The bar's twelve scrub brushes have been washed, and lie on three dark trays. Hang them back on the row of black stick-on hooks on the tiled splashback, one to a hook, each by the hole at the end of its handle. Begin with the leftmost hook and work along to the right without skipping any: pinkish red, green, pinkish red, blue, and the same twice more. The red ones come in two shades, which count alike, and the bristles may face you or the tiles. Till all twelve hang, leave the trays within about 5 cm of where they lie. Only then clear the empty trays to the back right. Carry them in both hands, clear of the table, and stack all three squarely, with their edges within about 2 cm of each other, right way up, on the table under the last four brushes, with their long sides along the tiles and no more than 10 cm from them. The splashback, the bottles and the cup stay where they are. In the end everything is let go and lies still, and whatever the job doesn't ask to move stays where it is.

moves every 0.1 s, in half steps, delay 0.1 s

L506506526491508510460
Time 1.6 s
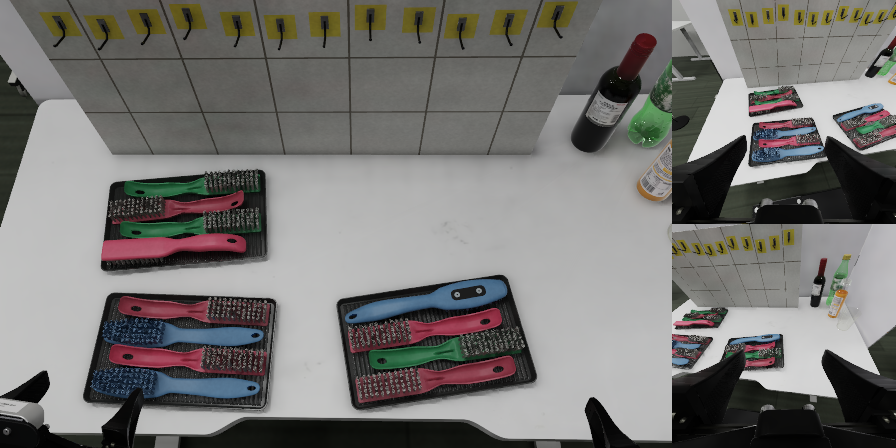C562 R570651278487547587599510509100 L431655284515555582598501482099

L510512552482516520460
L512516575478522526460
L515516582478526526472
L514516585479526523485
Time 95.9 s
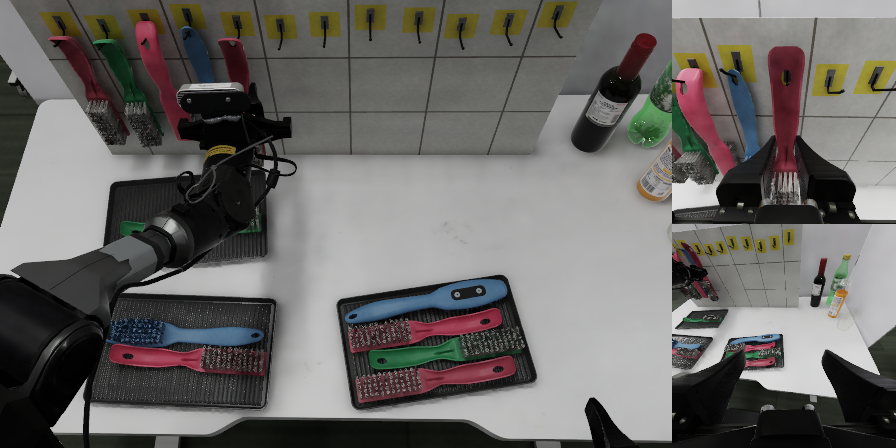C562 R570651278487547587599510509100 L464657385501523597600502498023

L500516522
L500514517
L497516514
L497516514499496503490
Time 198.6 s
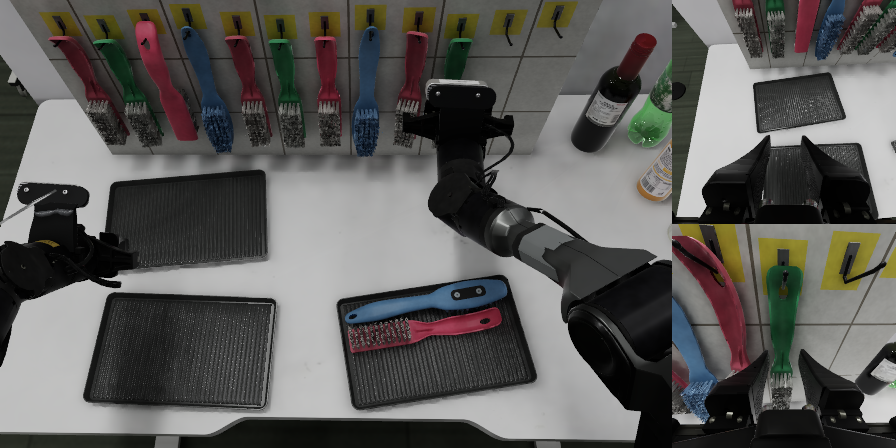C562 R537663389508521597600500492038 L419675335506583555599501489038

R498512434497498508500
R497522422493494516500
R502538428486492529500
R502546441482490537500
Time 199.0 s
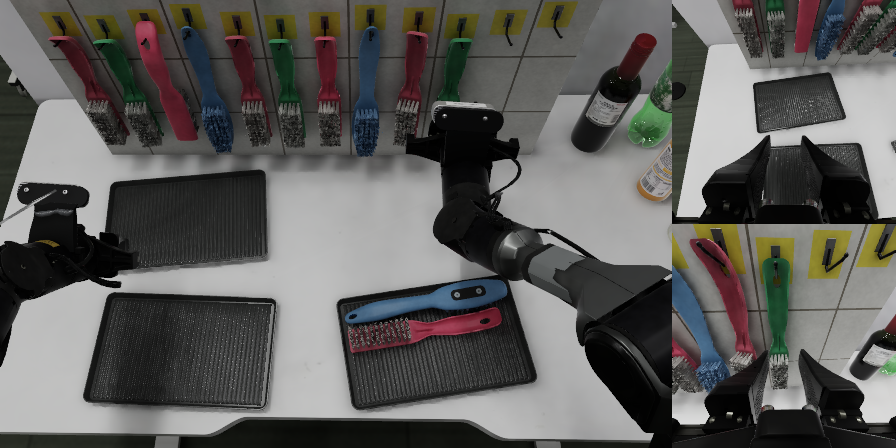C562 R538665379507524597600504492038 L419675335506583555599501489038

R501552452478490543500
R500558457472490543500
R502556456470490544500
R501554454469492542500
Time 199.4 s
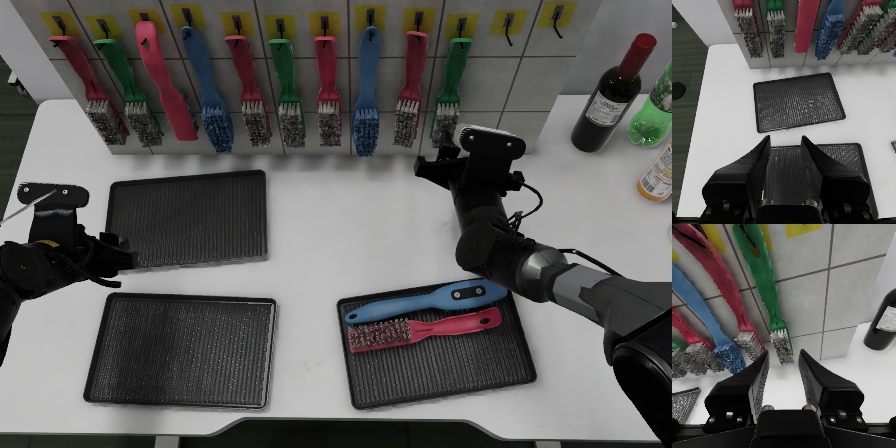C562 R539672372497534594596526494038 L419675335506583555599501489038

R499550449467494541500
R498548447466494539500
R498546445463496538500
R498544445461500537500
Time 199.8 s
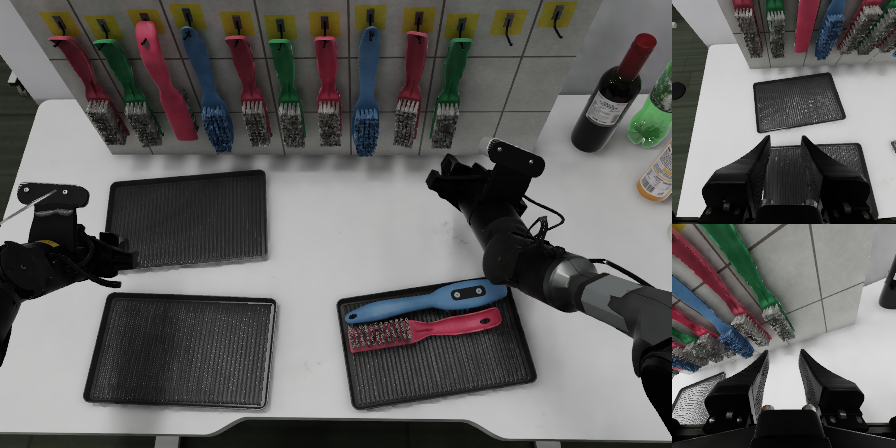C562 R539678365485547587588547490038 L419675335506583555599501489038

R498542445458504534500
R498542445456508530500
R498540445455510528500
R498538445456512526500
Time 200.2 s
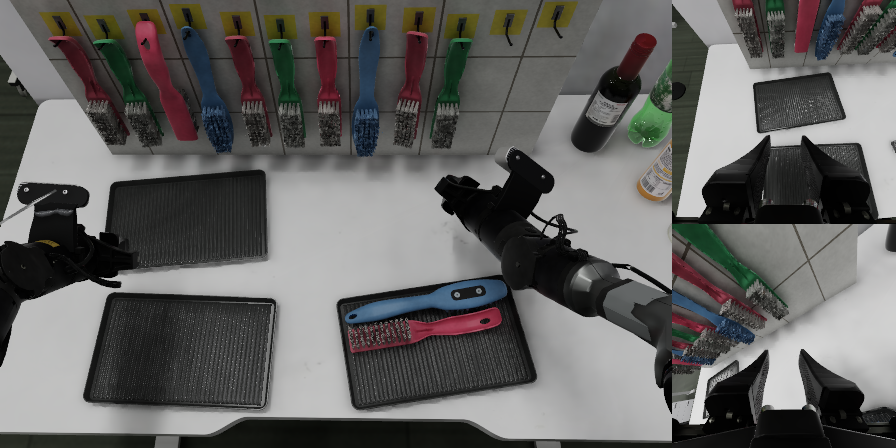C562 R538683358478560577576560475038 L419675335506583555599501489038

R497534443456514524500
R495530444456516524500
R492524447456516524500
R488518449456518524500
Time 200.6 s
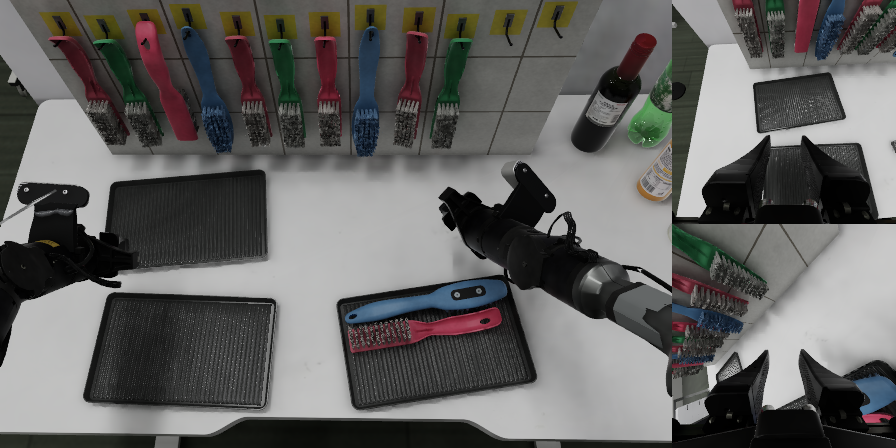C562 R537688350474573564565562456038 L419675335506583555599501489038

R485514450457520521500
R484512448455520518500
R487512445455520511500
R488510442455518507500
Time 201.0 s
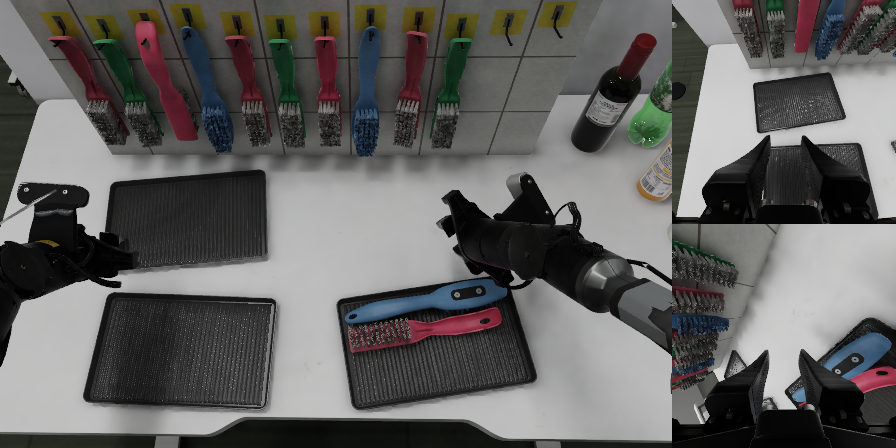C562 R535690343472582549550556435038 L419675335506583555599501489038

R487512441458520502500
R492512441458522497500
R494514440458524493500
R495518439458526491500
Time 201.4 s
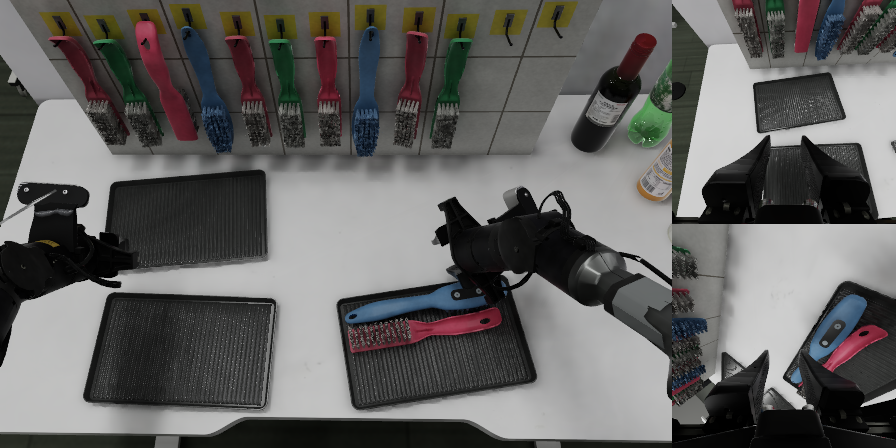C562 R533691336475591534540542418038 L419675335506583555599501489038

R495522438457528489500
R496526435459530488500
R495526433458530486500
R494526431460530486500
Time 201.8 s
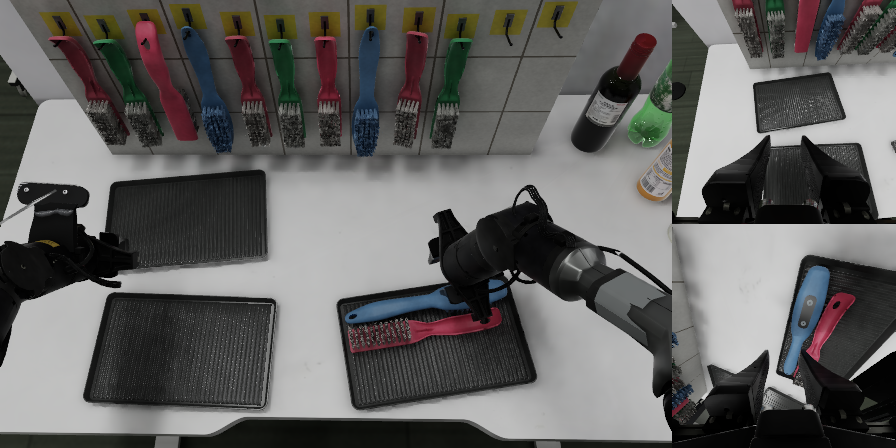C562 R530692328482597519527523407038 L419675335506583555599501489038

R494528436464528484500
R496530441468524485500
R500528451473520487500
R504520462480512488500
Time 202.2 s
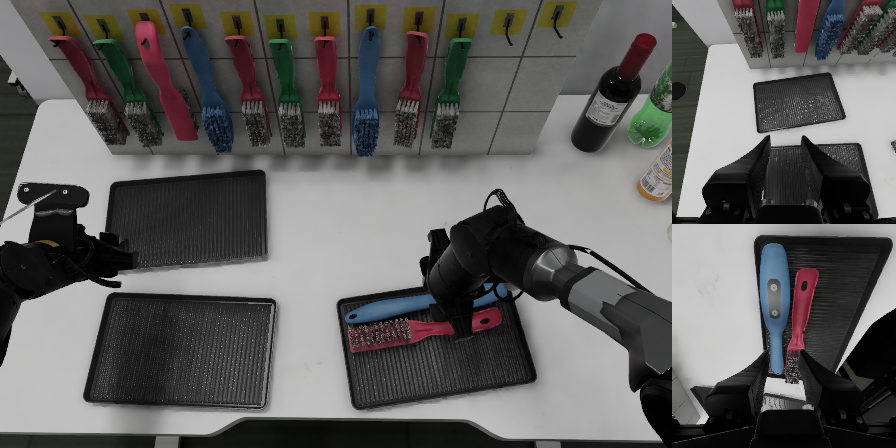C562 R528696320488599505513506401038 L419675335506583555599501489038

R507522474486506493500
R507522480491502493500
R507526484493502494500
R507528484493502494500
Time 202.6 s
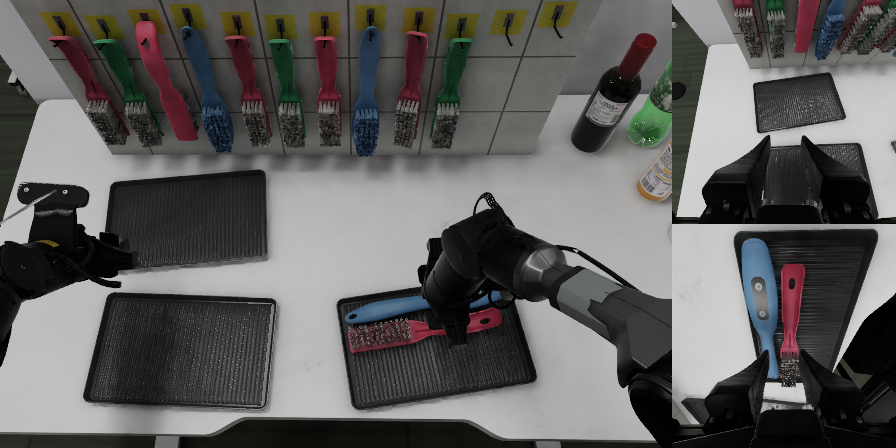C562 R528698318490600501510501401038 L419675335506583555599501489038

R509528484494500496500
R510530483494500496500
R510526483494500496500
R509520484493500494500
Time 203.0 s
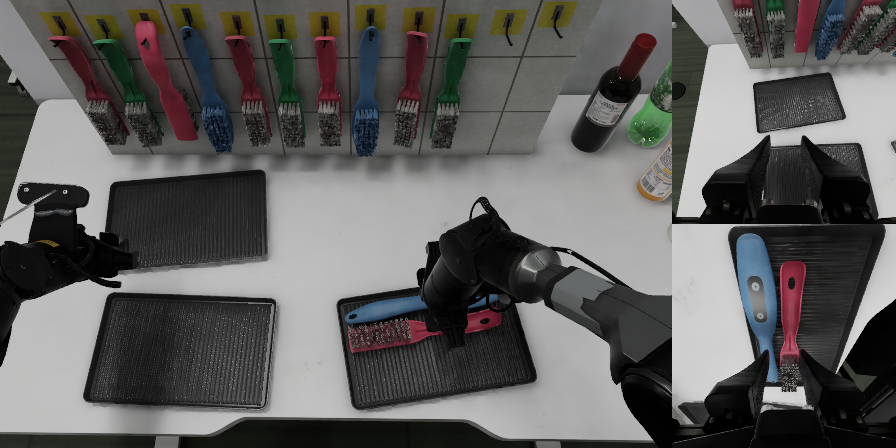C562 R528701318491600501509502400038 L419675335506583555599501489038

R509514484493500494500
R509512484494500496500
R509510484494500496500
R509510484494500496500
R507510486494500496500
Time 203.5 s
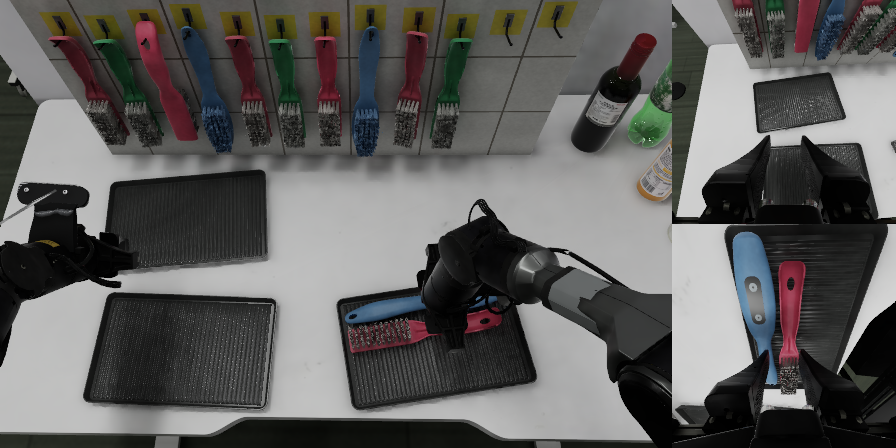C562 R528702317491600500509501400038 L419675335506583555599501489038

R504508490
R503504492
R502502495
hold
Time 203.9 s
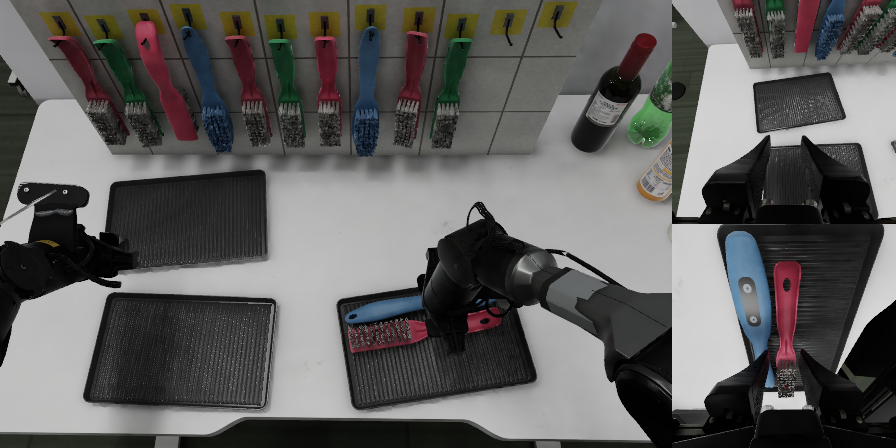C562 R528703316492600499510500400038 L419675335506583555599501489038

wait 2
R503510497499500498495
R502518495500498500495
R500522496
R498520501
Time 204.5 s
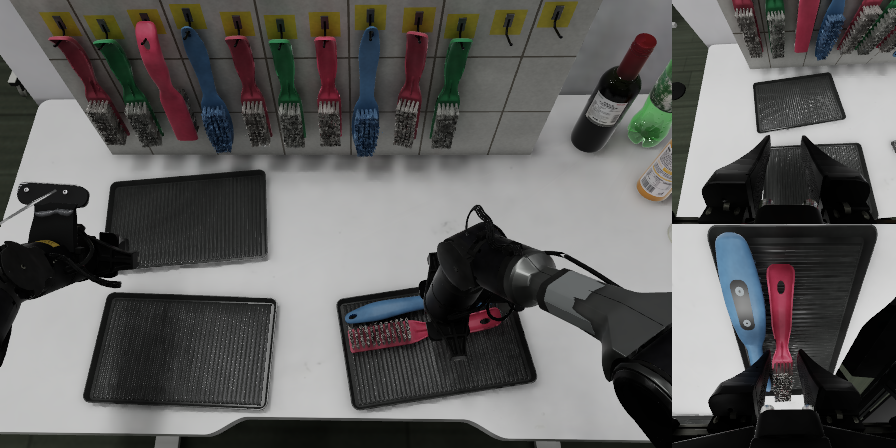C562 R529705314494600497509497400034 L419675335506583555599501489038

R494516507
R495516509
R495516509
R497516508
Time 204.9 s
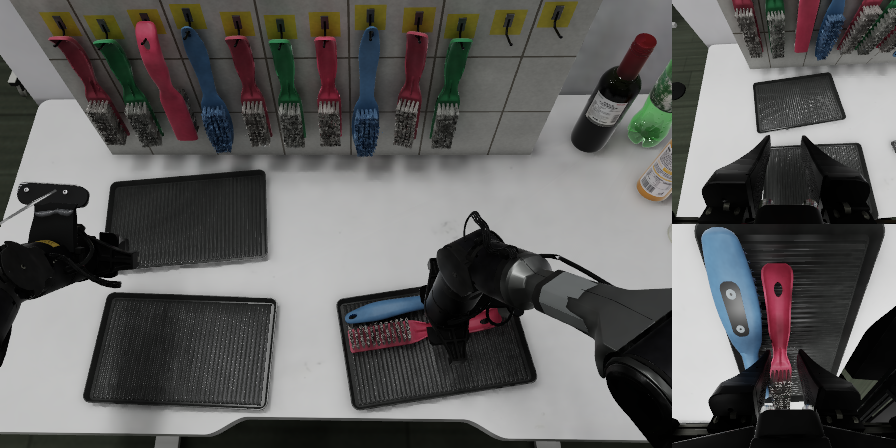C562 R530708314494600497510497401033 L419675335506583555599500489038

R496510506
R496504506
R494502507
R495500509
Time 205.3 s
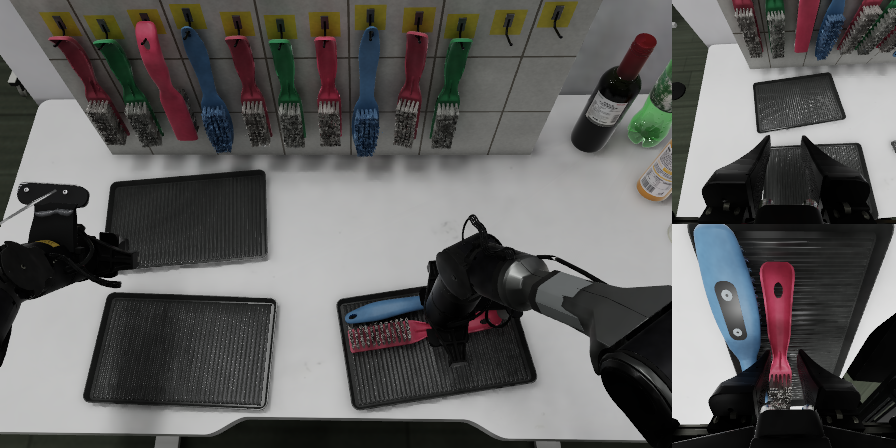C562 R530709314494600497510497401033 L419675335506583555599500489038

R495500509
R494500507
R496500506
R497500503
hold
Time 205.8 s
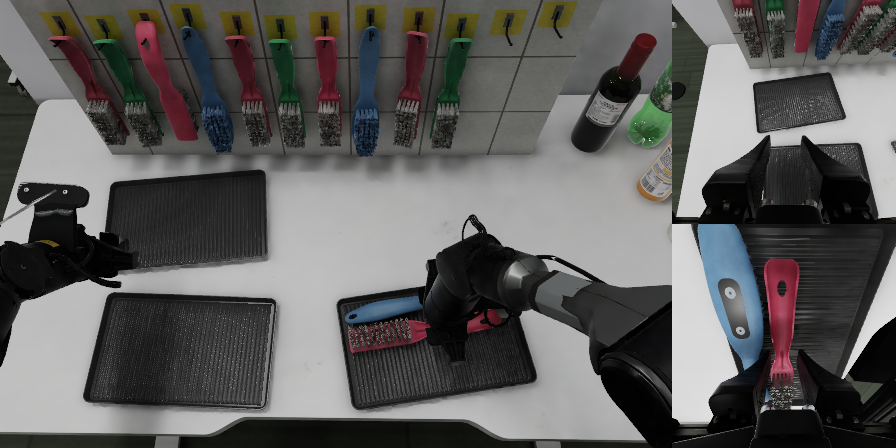C562 R529709315493600498511499401033 L419675335506583555599500489038

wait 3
R501502502
R501504502
R501508502
R501510502
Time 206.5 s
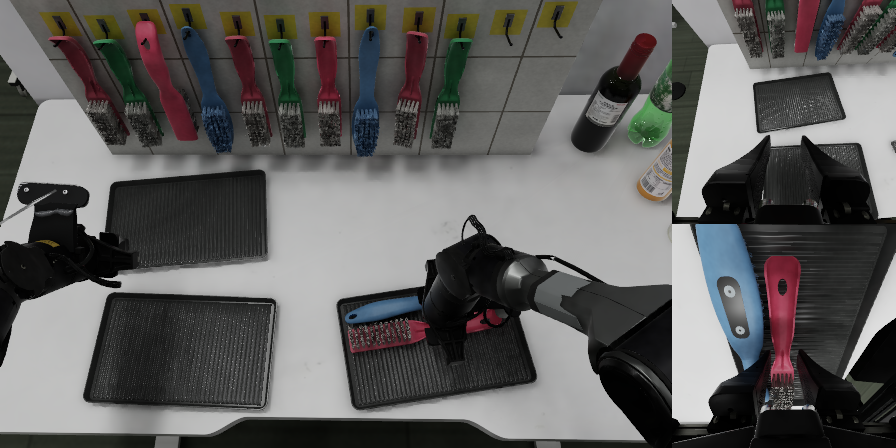C562 R529710315493600498511499401033 L419675335506583555599500489038

R501514502
R501514502
R501514502
R501514502
